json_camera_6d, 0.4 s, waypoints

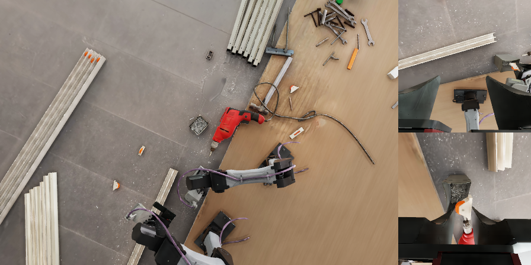R 7 214 1307, -35 29 89, -79 -60 -11, 30. L -168 342 1122, -36 -27 89, 65 -76 3, 87. Camera 1449, 0 -4 -100
{"right": {"position": [0.007, 0.214, 1.307], "rotation": [-0.506, 0.743, -0.438, -0.791, -0.602, -0.109], "gripper": 0.030}, "left": {"position": [-0.168, 0.342, 1.122], "rotation": [-0.668, -0.589, -0.454, 0.649, -0.760, 0.030], "gripper": 0.087}}

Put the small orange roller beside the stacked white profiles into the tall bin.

{"right": {"position": [0.005, 0.220, 1.318], "rotation": [-0.506, 0.743, -0.437, -0.791, -0.602, -0.109], "gripper": 0.016}, "left": {"position": [-0.168, 0.342, 1.122], "rotation": [-0.668, -0.589, -0.455, 0.649, -0.760, 0.030], "gripper": 0.087}}
